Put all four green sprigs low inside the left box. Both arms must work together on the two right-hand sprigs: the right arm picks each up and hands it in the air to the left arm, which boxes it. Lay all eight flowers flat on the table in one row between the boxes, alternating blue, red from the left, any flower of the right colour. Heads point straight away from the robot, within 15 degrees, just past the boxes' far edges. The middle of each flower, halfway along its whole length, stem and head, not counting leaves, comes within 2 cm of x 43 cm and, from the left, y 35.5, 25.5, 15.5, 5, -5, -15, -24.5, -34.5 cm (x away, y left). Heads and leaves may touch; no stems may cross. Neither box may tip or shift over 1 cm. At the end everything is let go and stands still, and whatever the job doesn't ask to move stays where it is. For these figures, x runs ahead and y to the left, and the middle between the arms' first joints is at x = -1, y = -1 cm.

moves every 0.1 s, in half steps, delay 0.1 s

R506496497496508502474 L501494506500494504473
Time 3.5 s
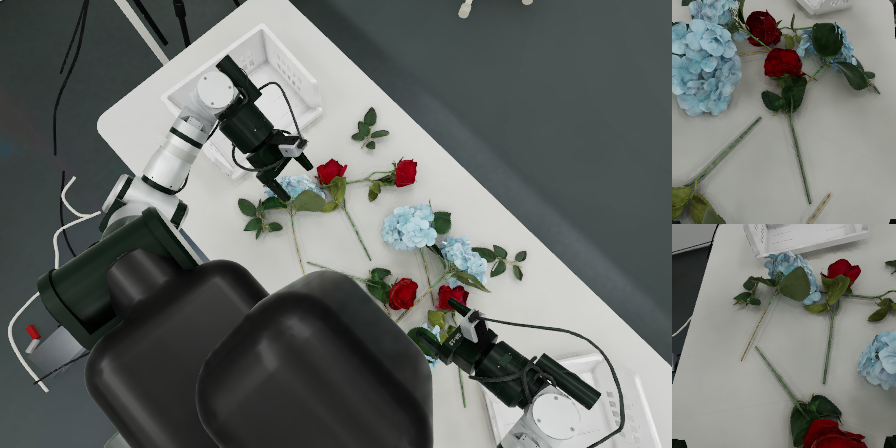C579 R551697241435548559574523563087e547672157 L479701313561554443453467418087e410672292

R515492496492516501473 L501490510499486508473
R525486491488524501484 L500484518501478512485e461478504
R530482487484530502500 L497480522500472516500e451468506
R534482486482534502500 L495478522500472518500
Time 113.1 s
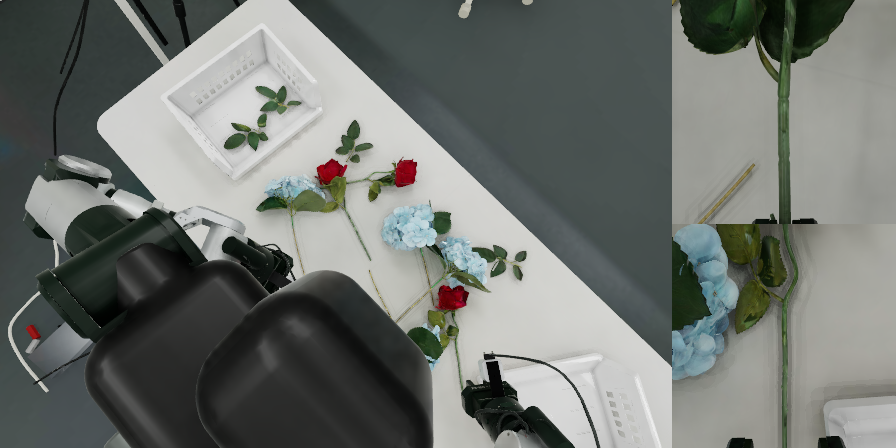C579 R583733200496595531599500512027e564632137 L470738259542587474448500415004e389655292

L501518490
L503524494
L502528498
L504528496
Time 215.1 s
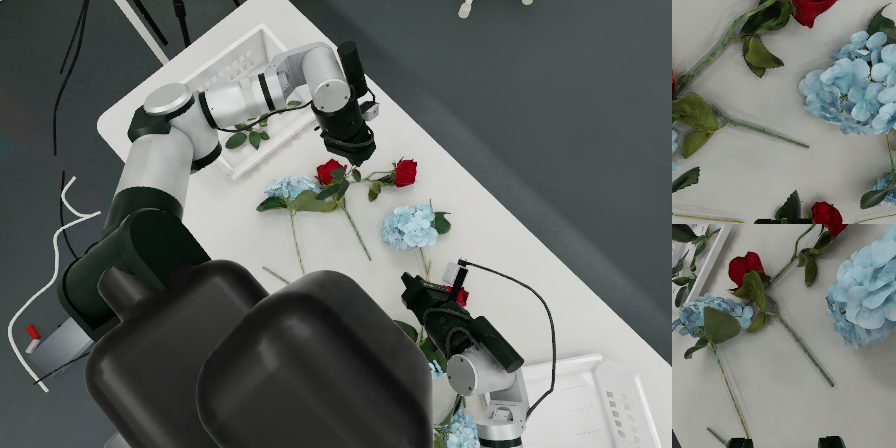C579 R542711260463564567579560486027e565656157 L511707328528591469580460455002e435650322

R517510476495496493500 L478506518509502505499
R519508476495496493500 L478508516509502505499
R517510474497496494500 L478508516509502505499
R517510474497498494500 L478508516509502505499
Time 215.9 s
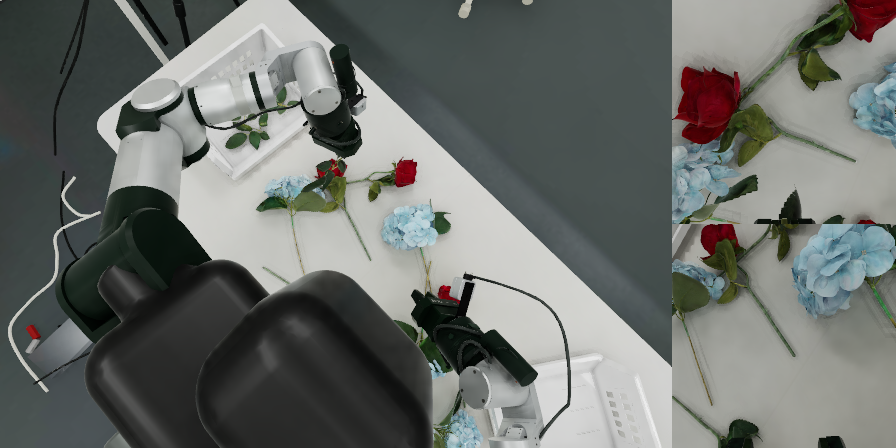C579 R549715250466571561585551489027e567650152 L502710335521596481581473449002e431647323

R517510474495498493500e495494487 L478506516509502505499
R517510474495496493500e495494487 L478508516509502505499
R517510474497496494500 L478508516507502505499
R519510474497496494500 L478508516507500505499
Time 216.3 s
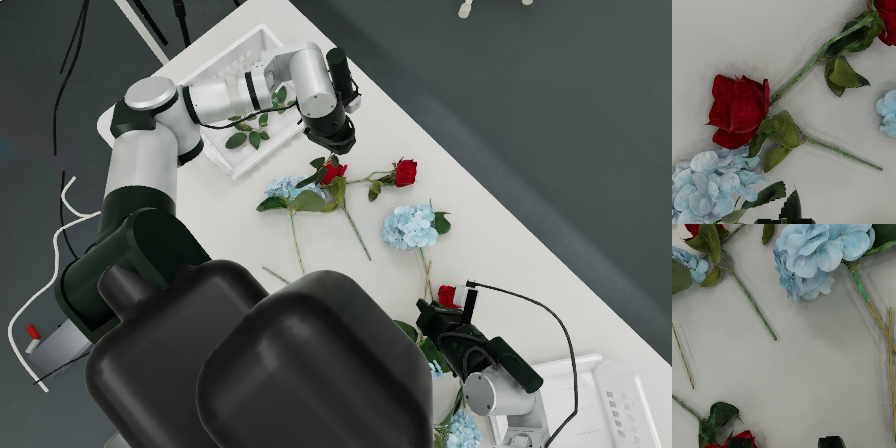C579 R552716246467574559588547490027e567648150 L499712338517598486581478446002e429646323

R517510474495498493500 L478508516509500505499
R517508476495498493500 L478508514509502505499
R517508476497496494500 L480506516507502505499
R517510474497496494500 L478506516507502505499e492504497
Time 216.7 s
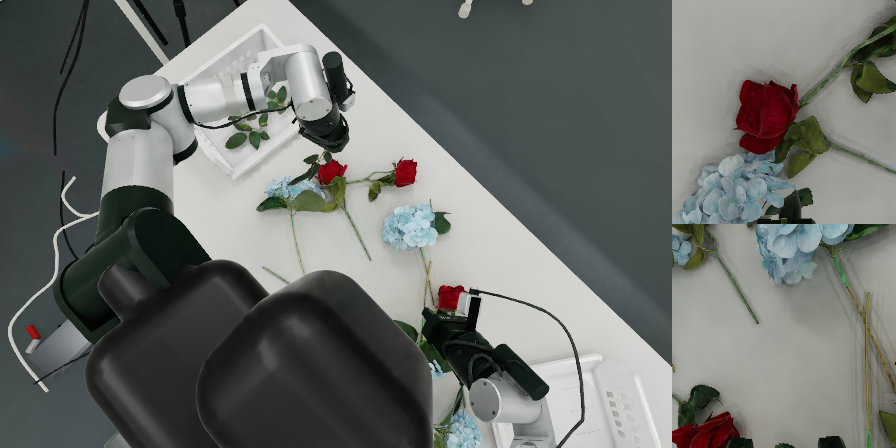C579 R555718241470577556590542491027e567645148 L495713341514599492582484445002e427646323

R517510474495498493500 L478508516509502505499e490504497
R517508476495498493500 L480508514509502505499
R519508476497496494500 L480508514507502505499
R517510474497496494500 L478508516507500505499
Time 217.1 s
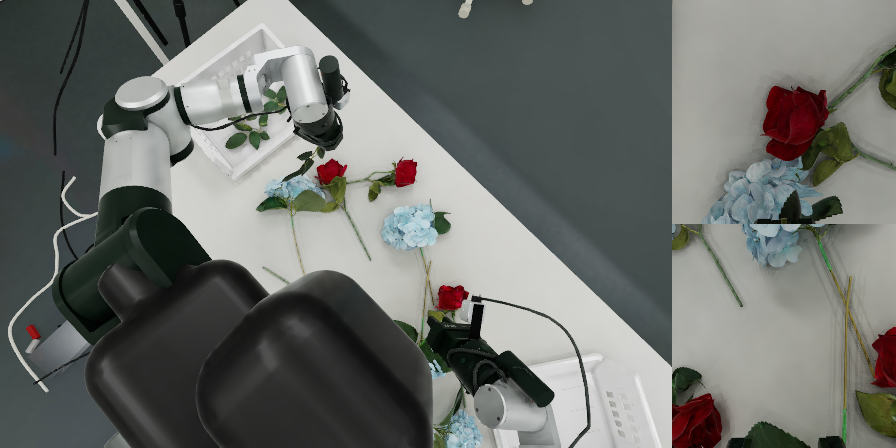C579 R559720236472580552593537493027e567642146 L490715344510599499581491443002e425646323

R517510474497498494500 L478508516509502505499
R517510476497496494500 L478506516509502505499
R519508476497496492500 L478506516507500505499
R519508476495498493500 L478508516507500505499
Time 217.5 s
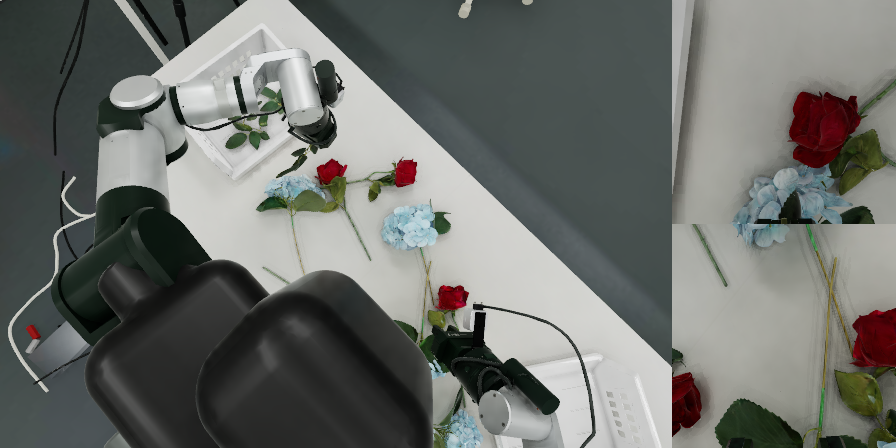C579 R561722231474583549594533495027e567640145 L487716347507600504581497442002e423645323

R519508476497498494500 L478508516509502505499
R519510476497496492500 L478506516509502505499
R517510476497498494500 L478506516509502505499
R517508476497498494500 L478508516509502505499
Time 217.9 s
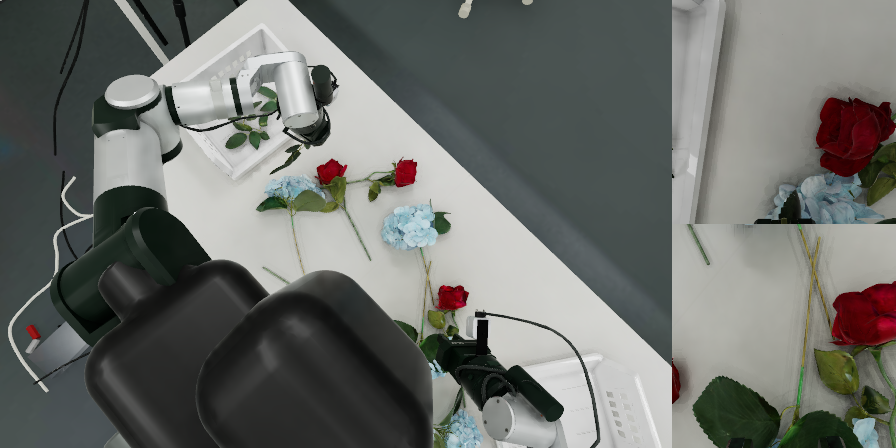C579 R565724226477586546596527498027e567638144 L482718351504599511580504441002e421645323

R517508476497498494500 L480508514507500505499
R519508478497496492500 L480506514507500505499
R519508476497496492500 L478506516509502505499
R519508476497496494500 L478508516509502507499
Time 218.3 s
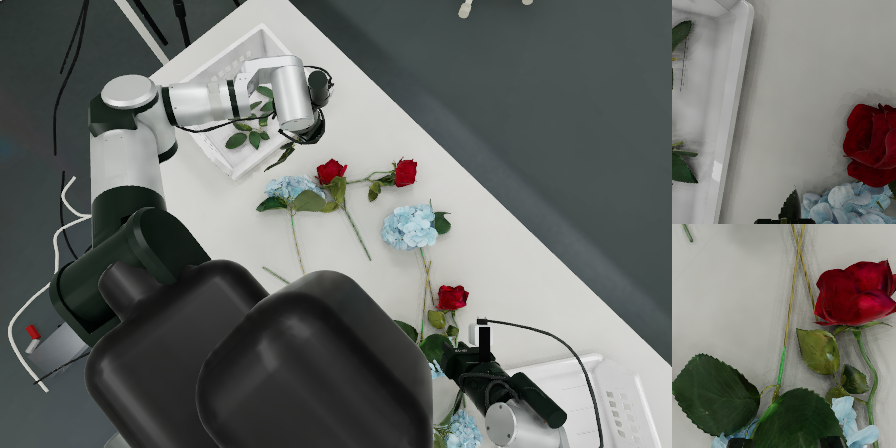C579 R568725222480588543597523500027e567636143 L479719354501599517580509440002e420644323

R519510476497498494500e493498491 L478508514507502507499
R519508476497498494500e493498491 L478506516507500505499
R517510474495496493500 L478506518509500505499
R517510474495496493500 L478508516509502505499
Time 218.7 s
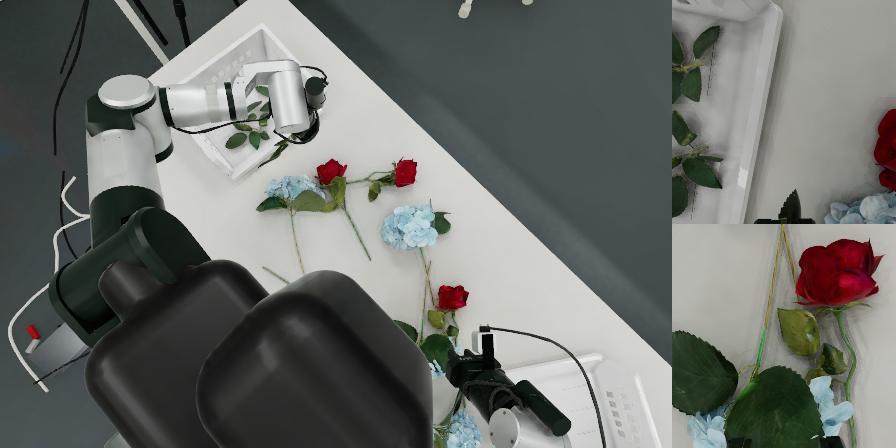C579 R572727217483590541598518502027e567635141 L474721358496597524579517441002e419644322

R517510474497496492500 L480508514507502505499
R515510474497498492500 L476508515507500505499
R517508474497498494500 L476506517509500505499
R519508476497496494500 L476508517509502505499
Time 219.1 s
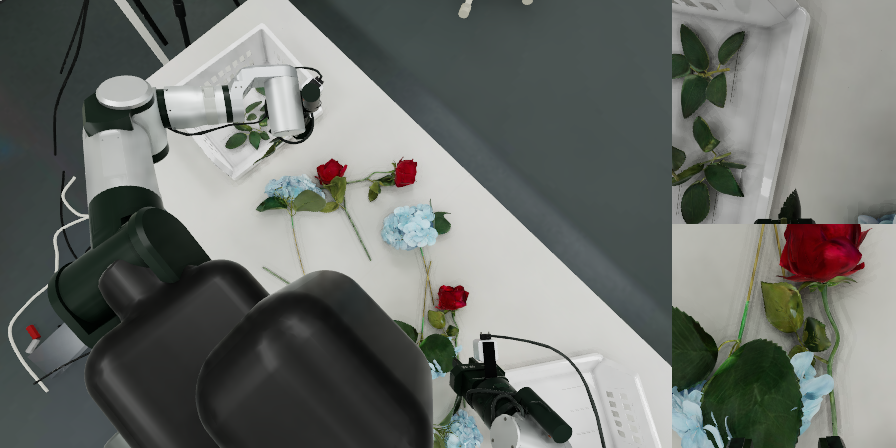C579 R575729212486592537599513505027e566633140 L470723361494595530577523441002e417644322

R519508476497496492500 L478508516509502505499e491508493
R517508476497498492500 L476508515509502507499e491510493
R517508474497498494500 L478508514507502505499
R517510474497496494500 L478508514507500505499
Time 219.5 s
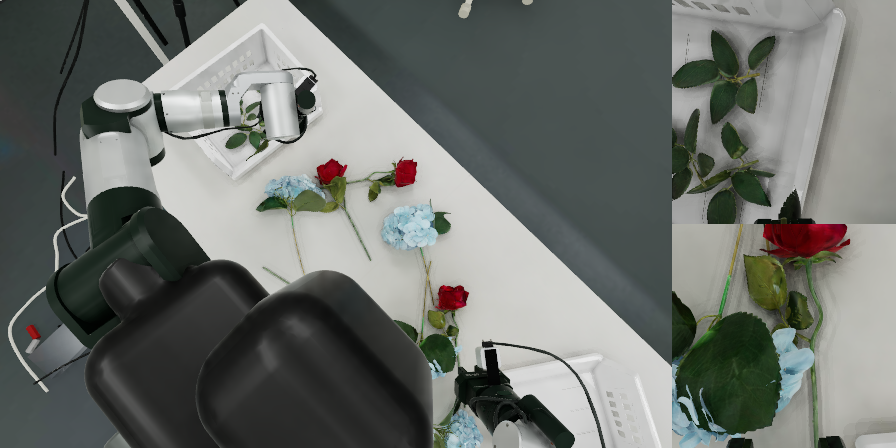C579 R578730208490593535599508507027e566631139 L466724364491593535576529442002e416645321

R514508482497498494500 L480506512507500505499
R510506485 L480506514507502505499
R508504487498498496500 L478508516507502505499
R510506485 L474508517509500505499
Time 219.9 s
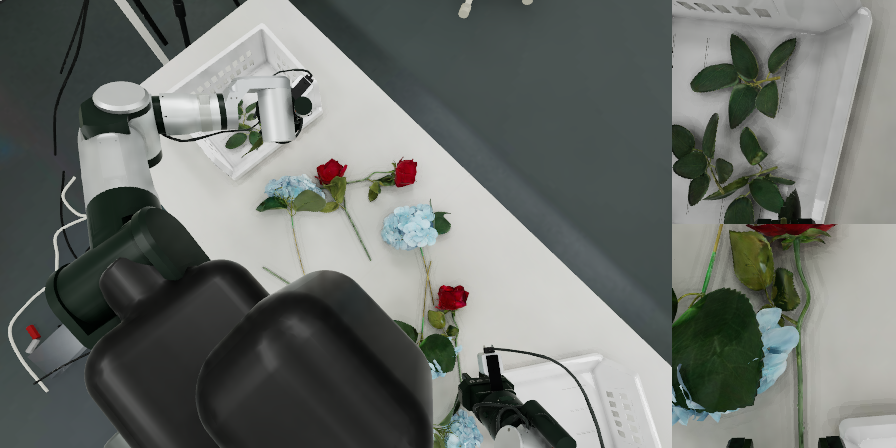C579 R581731204493594533599504509027e566631139 L462725366489591540574535443002e415645320

R510506485498498496500 L474508517509500505499
R508506485 L474508519509502507499
R508506485496498496500 L474508519511502507499
R508506485 L476508517509502505499
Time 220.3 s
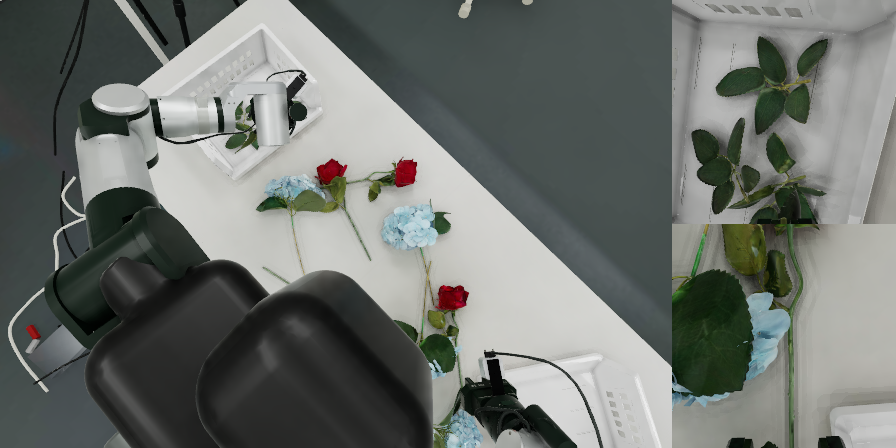C579 R582732202495595532599502511027e566630139 L458727370485587547572542445002e414646319

R505504491 L476510515507500505499
R502502496 L476508517509500505499
L476510515509502505499
L476512513509502507499
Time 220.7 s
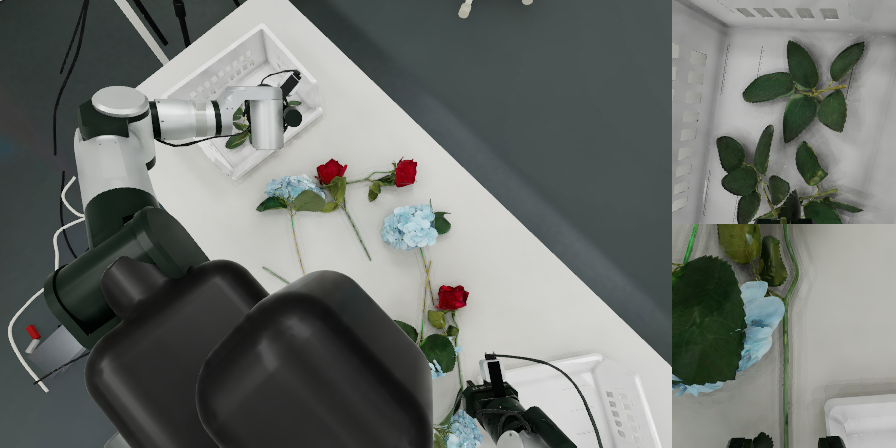C579 R583733200495595531599501512027e566630139 L453728374483583553570549447002e413646319

L476510513509502507499
L478510514509502505499
L476510515509500505499
L476512513507500505499
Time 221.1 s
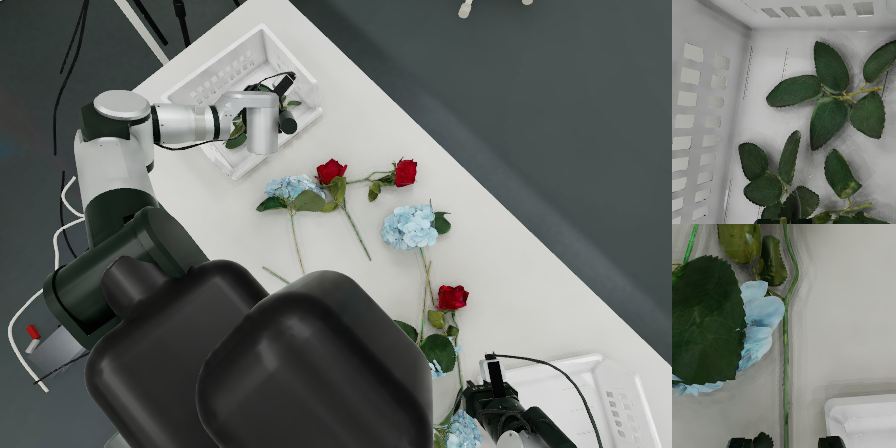C579 R583733200495595531599501512027e566630139 L448730378480578560567555450002e412648318

L478510514507502505499
L478510516509502505499
L478510516509502505499e497518488
L476512513509500507499
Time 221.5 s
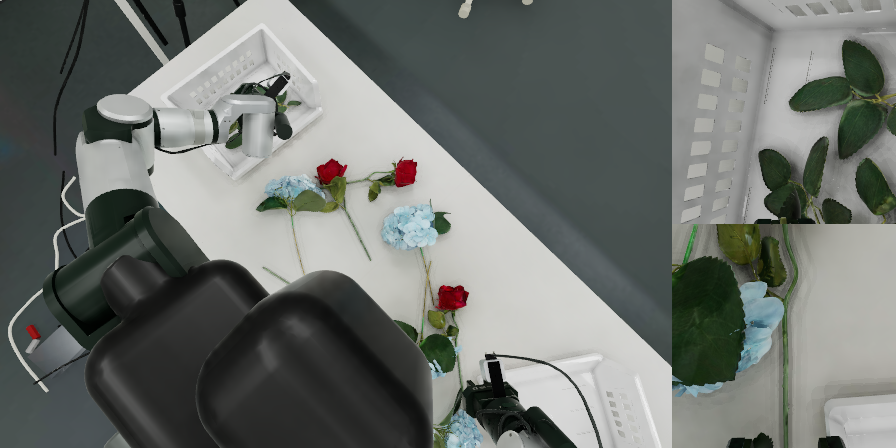C579 R583733200496595531599501511027e566630139 L444732381478573565564561453002e412650317

L476510515509500505499
L478508516509502505499
L476510515507502505499
L478514514507500505499
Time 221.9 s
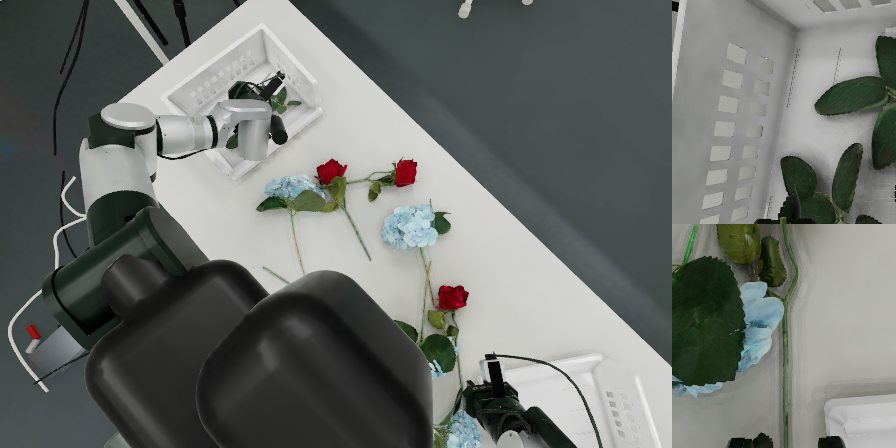C579 R583733200496595531599501511027e566630139 L439734385476566571561567458002e412653315

L478512516507500505499
L480512514507502505499
L482510518509502505499
L482512516509502505499
